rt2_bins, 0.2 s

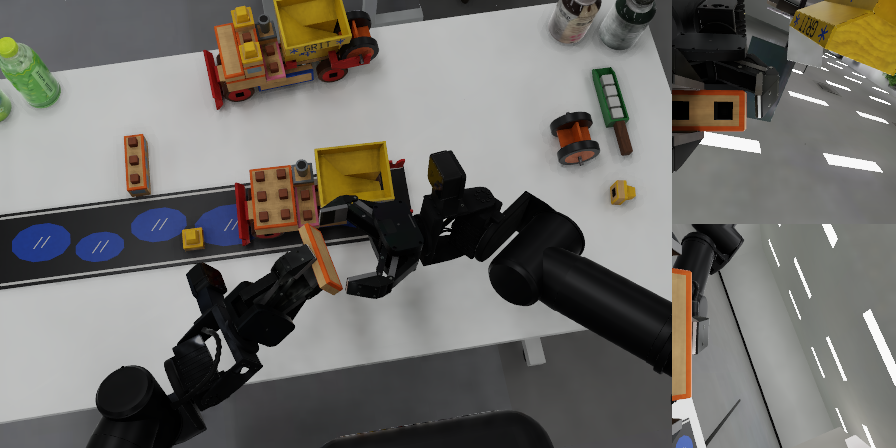R 385 28 237, -10 98 19, 93 16 -33, 106. L 377 42 224, 47 -80 38, 21 52 83, 31. Camera 140 51 1113, 30 -5 -95, -16 -99 0

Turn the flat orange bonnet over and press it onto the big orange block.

0 127 133 129 128 128 128 0 128 128 128 128 128 128 255
